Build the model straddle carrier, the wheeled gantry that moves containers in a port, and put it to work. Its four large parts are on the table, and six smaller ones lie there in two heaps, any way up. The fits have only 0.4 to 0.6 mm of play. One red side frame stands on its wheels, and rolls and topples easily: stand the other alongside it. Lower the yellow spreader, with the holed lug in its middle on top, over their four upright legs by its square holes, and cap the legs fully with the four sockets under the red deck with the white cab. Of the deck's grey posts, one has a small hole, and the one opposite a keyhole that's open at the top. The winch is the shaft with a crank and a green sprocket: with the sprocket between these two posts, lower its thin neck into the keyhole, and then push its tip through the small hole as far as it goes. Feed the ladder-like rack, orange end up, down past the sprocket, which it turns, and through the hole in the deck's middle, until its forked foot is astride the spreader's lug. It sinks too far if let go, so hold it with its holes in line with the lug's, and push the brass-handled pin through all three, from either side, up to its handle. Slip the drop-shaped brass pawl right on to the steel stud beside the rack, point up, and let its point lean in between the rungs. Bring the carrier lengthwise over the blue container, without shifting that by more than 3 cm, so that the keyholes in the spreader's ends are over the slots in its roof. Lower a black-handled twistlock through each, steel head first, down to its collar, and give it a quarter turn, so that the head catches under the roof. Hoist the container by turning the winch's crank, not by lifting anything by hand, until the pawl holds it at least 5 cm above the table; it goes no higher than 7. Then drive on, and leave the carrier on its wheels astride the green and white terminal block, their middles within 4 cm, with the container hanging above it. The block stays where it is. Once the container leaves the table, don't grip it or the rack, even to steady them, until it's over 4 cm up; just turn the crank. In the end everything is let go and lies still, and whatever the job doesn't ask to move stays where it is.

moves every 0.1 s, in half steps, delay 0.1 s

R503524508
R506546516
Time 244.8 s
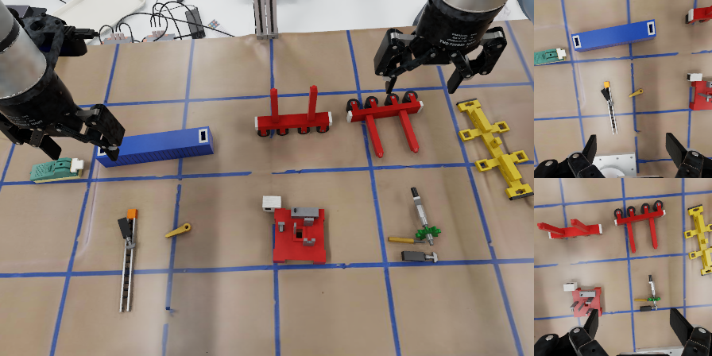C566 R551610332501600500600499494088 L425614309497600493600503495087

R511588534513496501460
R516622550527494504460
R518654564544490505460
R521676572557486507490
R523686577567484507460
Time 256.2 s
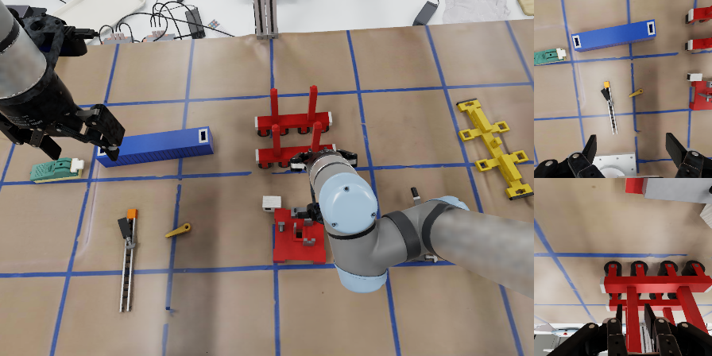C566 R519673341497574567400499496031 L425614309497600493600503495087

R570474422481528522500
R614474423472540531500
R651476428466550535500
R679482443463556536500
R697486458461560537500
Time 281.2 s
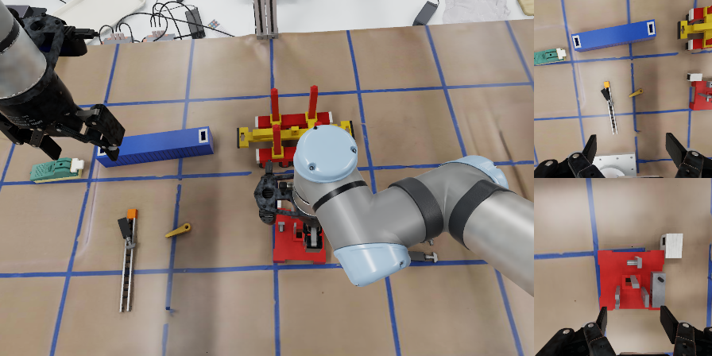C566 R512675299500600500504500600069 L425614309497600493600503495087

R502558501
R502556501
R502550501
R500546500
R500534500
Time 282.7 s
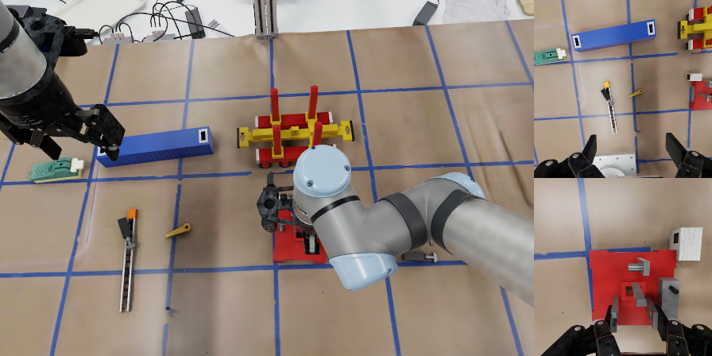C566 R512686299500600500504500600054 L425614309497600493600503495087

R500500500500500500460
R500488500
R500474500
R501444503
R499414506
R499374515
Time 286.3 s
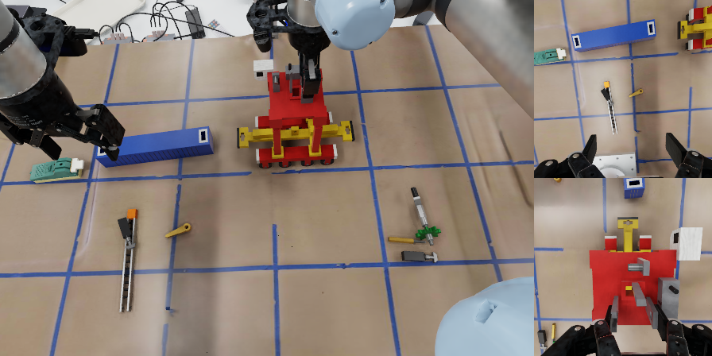C566 R511639361500600500496500600054 L425614309497600493600503495087

R501536498
R501538498
R501538498
R501538498
R501538498
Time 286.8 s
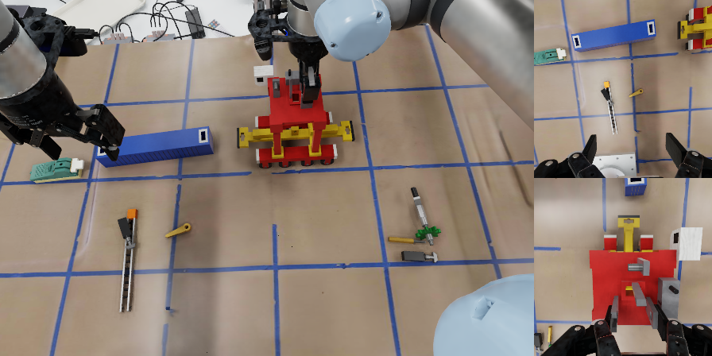C566 R511644361500600500496500600054 L425614309497600493600503495087

R501530498
R501520498
R501512498
R500508500
R500506500
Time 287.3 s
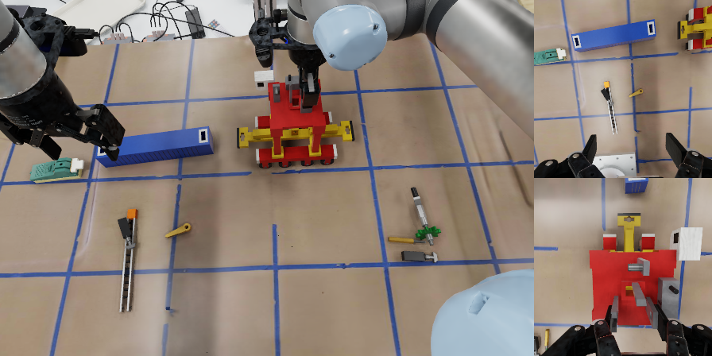C566 R511647361500600500496500600054 L425614309497600493600503495087

R502504501
R501504498
hold
hold
R501502498500500500514
R501500498500500500512
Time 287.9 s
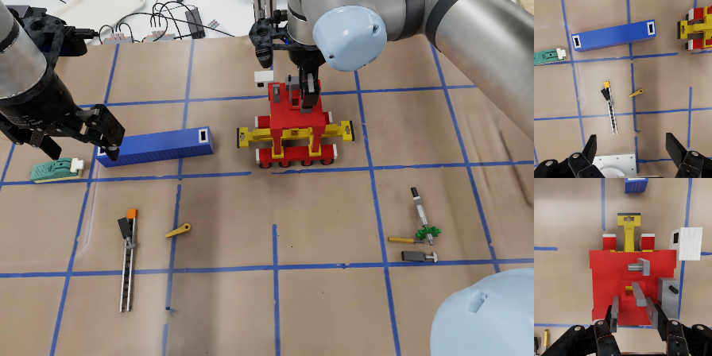C566 R511647361500600500496500600054 L425614309497600493600503495087

R501500498500500500512
R501500498500500500512
R501486498500500500512
R500468500
R500440500
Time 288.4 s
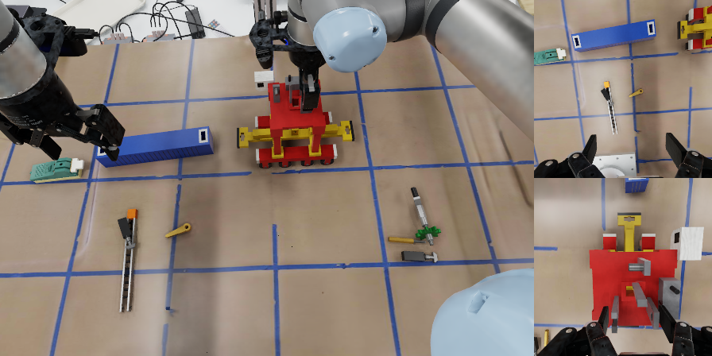C566 R512648361500600500496500600066 L425614309497600493600503495087

R500412500
R500406500
R500410500
R500432500
R500454500
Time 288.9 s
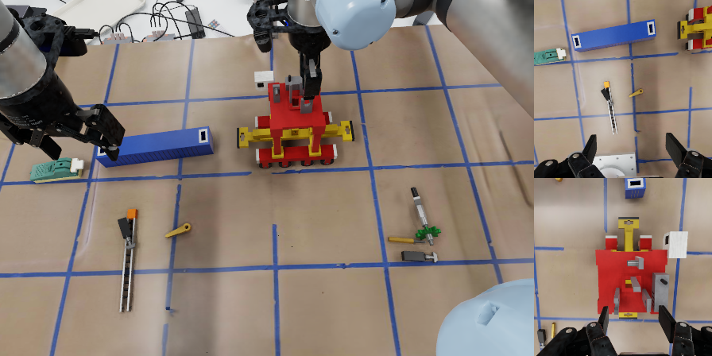C566 R512636361500600500496500600066 L425614309497600493600503495087

R500470500
R500482500
R500488500
R500494500
hold
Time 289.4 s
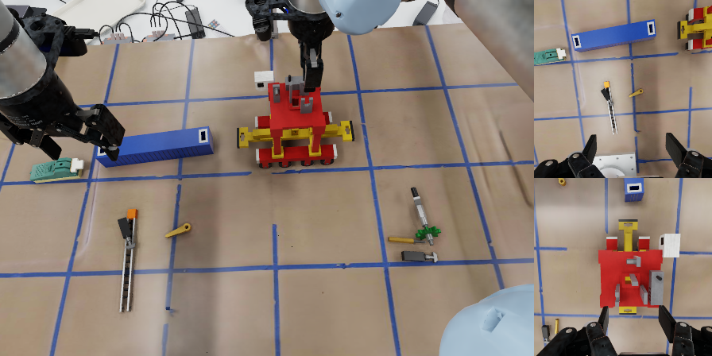C566 R512632361500600500496500600066 L425614309497600493600503495087

hold
R500504500
R500506500
R500506500
R500504500
hold
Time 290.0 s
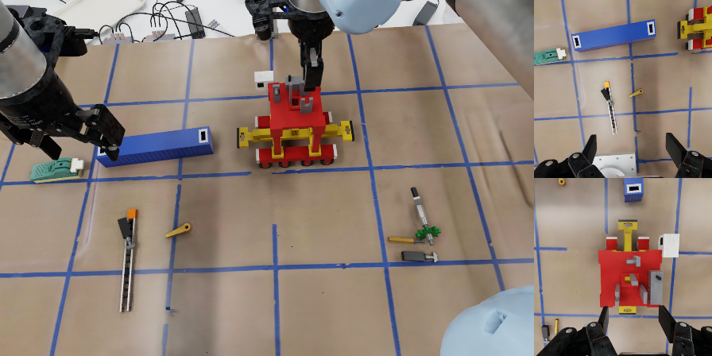C566 R512633361500600500496500600066 L425614309497600493600503495087

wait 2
R514494489 L493484506499500497500
R529486481 L485466508498502495500
R564500457497486501466 L492446540496506476460
R596512437496474503466 L499430572493512459460
R628540417493446506466 L526432614491518440460
R651564401491422509490 L547440648490520427490
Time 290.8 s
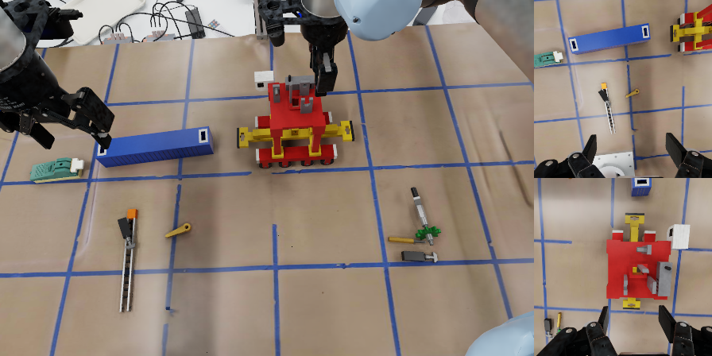C566 R520633355500600499489501599058 L424607315508599490599491492080

R662584391490404511473 L573458669490522422460
R667596384489392515488 L591474682491520421460
R668608382490384517500 L605494685493518426460
R666614382489380519500 L616508685496516429460
R663620384492380523500 L626524679497514437460
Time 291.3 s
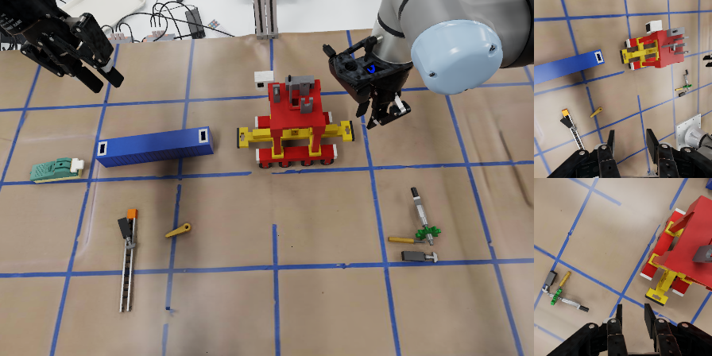C566 R545647339495600492440504580031 L437603341544588483587453483034

R660626385491378524500 L634536671499512442466
R656632385493378528500 L641552660499510451481
R652638388493378530500 L648562651499508460490
R635636396495390529500 L653578636499506473494
R619634406496402527500 L658588625500504482500
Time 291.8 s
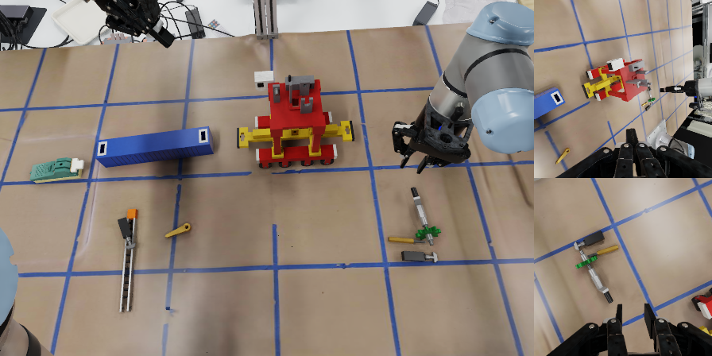C566 R569667322490598482404496529031 L457609365565573479570432479000

R588616426498430519500 L662602607500502491500
R561600445499456513500 L666612594
R537570464498476508500 L667622572
R521544479500488504500 L668630557
R512524488 L666638536
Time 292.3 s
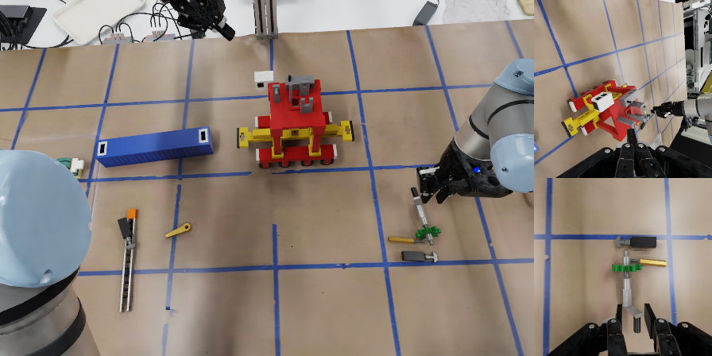C566 R580682313488597478401488500031 L481625380567571478568429479000

R505512494 L662644521
R504506497 L646636505
L630628491
L602604486
L580582485
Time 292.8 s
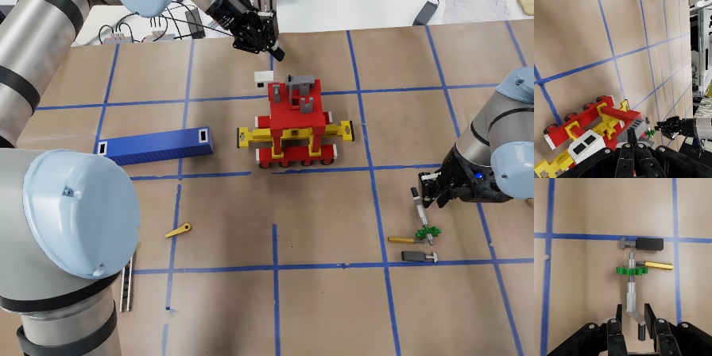C566 R580683312488597478401487499031 L503645382567571479568429479000

L552556489
L532534493
L518520495
L508512497
L505508498
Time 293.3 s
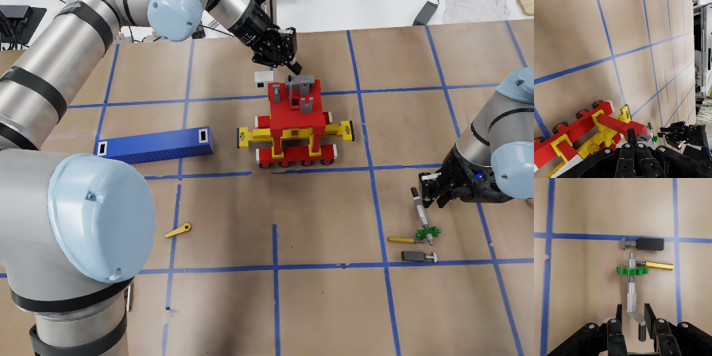C566 R580684312488597478401487499031 L510651381567571479568429479000

L503506499
L503504499
hold
hold
hold
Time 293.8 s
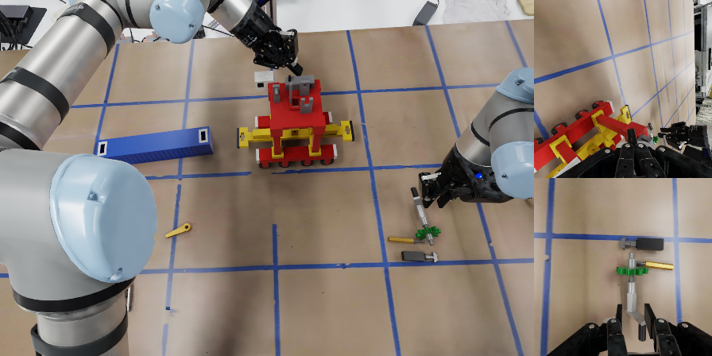C566 R580683313488597478401487499031 L510652381567571478568429479000

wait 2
R497518496
R495536491
R493552488
R492562485
R492560485
R492556485
R493550488
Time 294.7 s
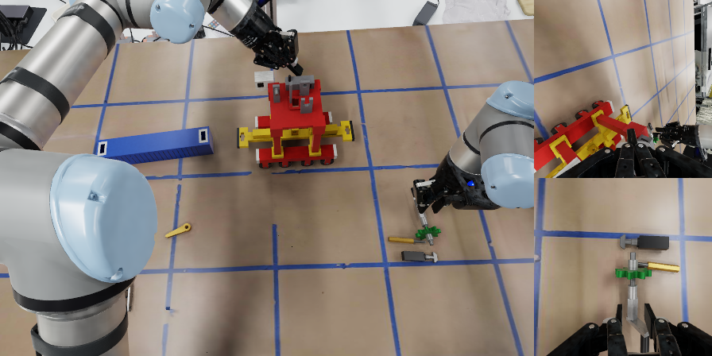C566 R579691311488597479401487499031 L510652380567571478568429479000

R493546488
R495534491
R496522494
R498514495
R499508497
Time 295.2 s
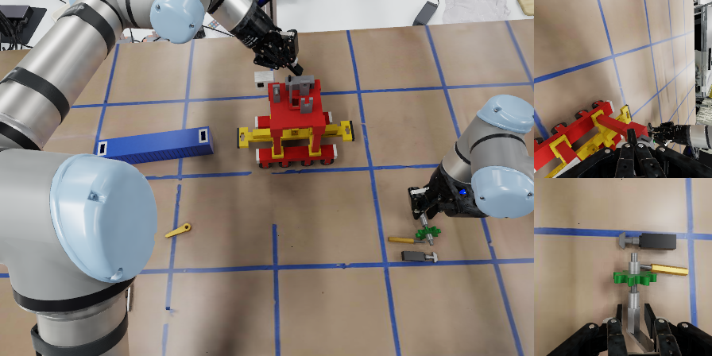C566 R579696310488597479401487499031 L510652380567571478568429479000

R499504497498502499470
R499504497498502499470
R499502497498502499470
hold
R500500500500500500477
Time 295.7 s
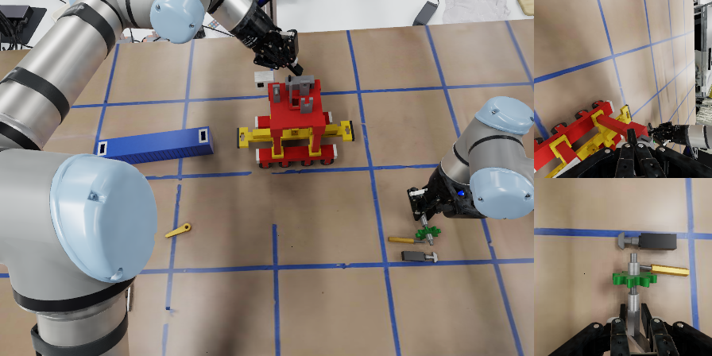C566 R578697309488597478401487500016 L510652380567571478568429479000

R500500500500500500485
R500500500500500500485
R500500500500500500485
R500486500
R499472502500502500490
R492454507498520499490
R485436513499538497490
R468418520496564494490
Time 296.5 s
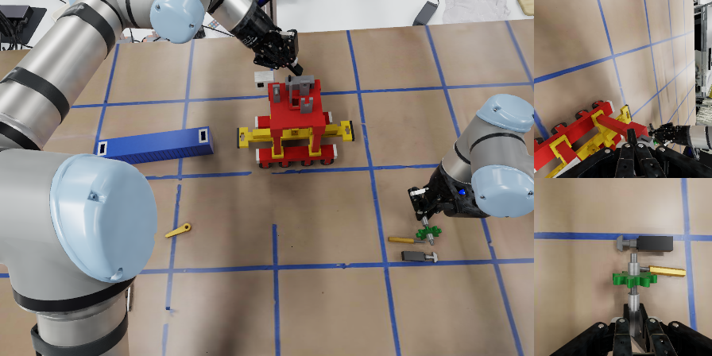C566 R578694309487597478401488504016 L510652380567571478568429479000

R454404527494584493490
R439394535491600491490
R428386541489608490490
R419382546486614491490
R413380549484616492490
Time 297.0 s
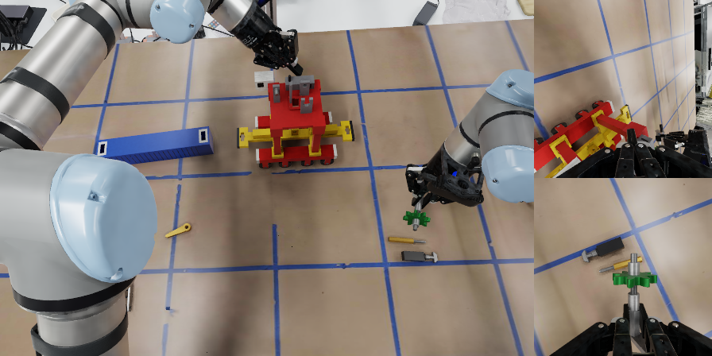C566 R570679314481596481413493549016 L510652380567571478568429479000

R407382551483616494490
R405382552480616495490
R402384553480616495490
R399386554478616496490
R398388556477616498490
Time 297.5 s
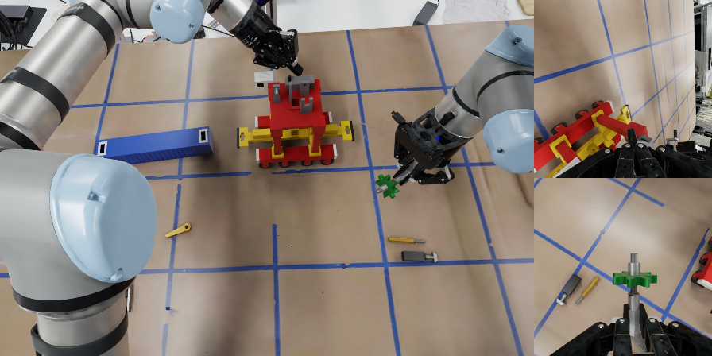C566 R556662322474595485457503590016 L510652380567571478568429479000

R398390556474614499490
R397394555471614500490
R397396555471614502490
R397402555468614503490
R397408555468614503490
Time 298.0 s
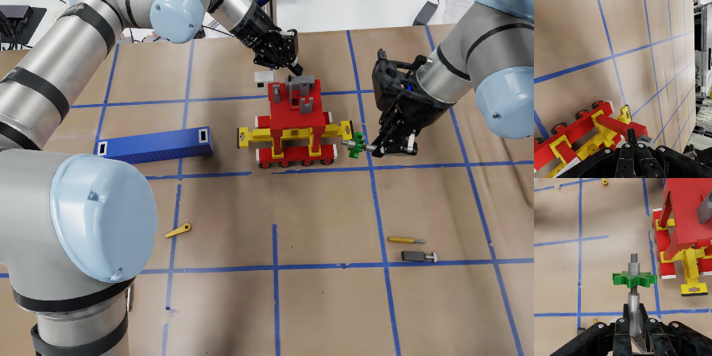C566 R541647330467594489516517597016 L510652380567571478568429479000

R398414556465612503490
R398418556463612504490
R401426555462612506490
R402432553460610505490
R408446550459610507490
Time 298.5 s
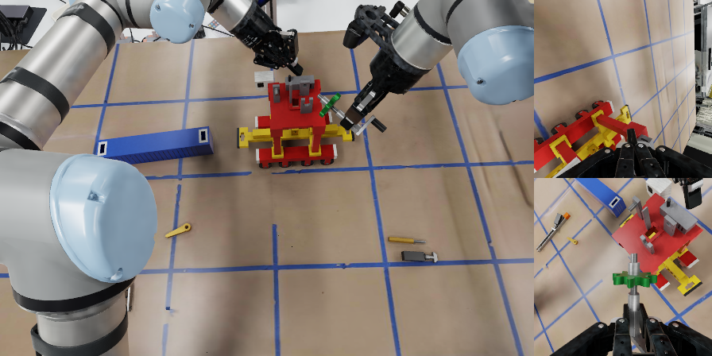C566 R526635338460591493565534568016 L510652381567571478568429479000

R411456549456610508490
R422476543458602509490
R434494537460594510490
R450512527470570508490
R464526521480550506490
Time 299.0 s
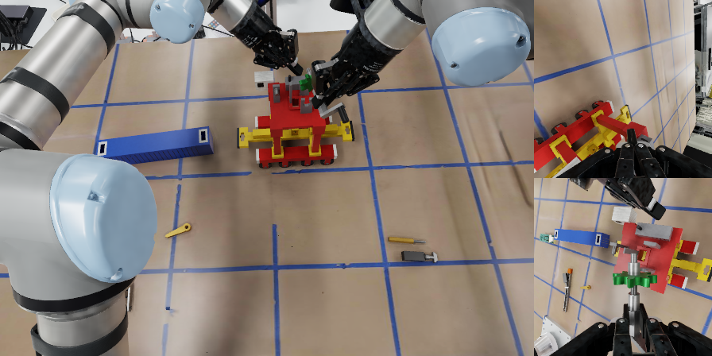C566 R514631345454589497587546517016 L510652381567571478568429479000

R478524514488530503490
R488520507493516501490
R494512504497508501490
R496506503
hold
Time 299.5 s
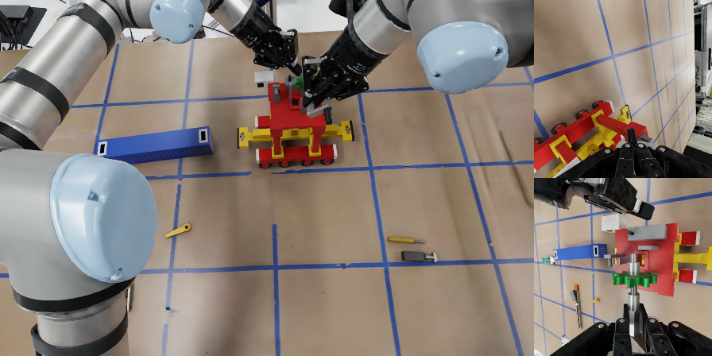C566 R511633346452588498588548503016 L510652381567571478568429479000

hold
hold
hold
hold
hold
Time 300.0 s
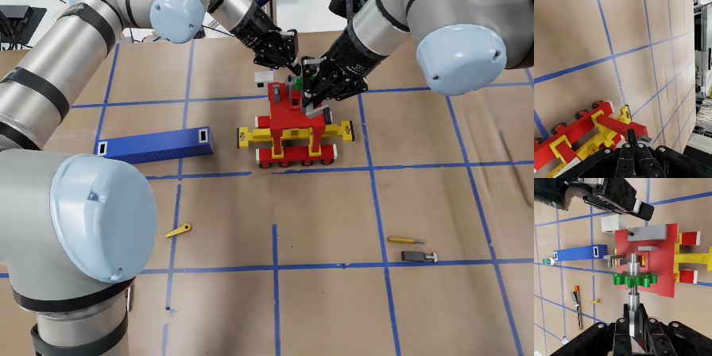C566 R511634347452588498588548503016 L510652381567571478568429479000

R501512498 L499500497
R501526498 L498500495
R501538498 L498500490
R500544500 L498500490
R500542500 L499500488
R500538500 L499500488
R500532500 L499500488
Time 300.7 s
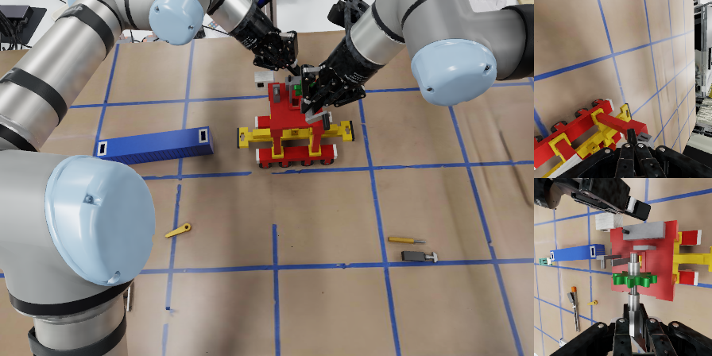C566 R511639346452588498588548503016 L510652379567571478568429479000

R500528500 L499500488
R500526500 L500500491
R500528500 L499500493
R500526500
R500524500
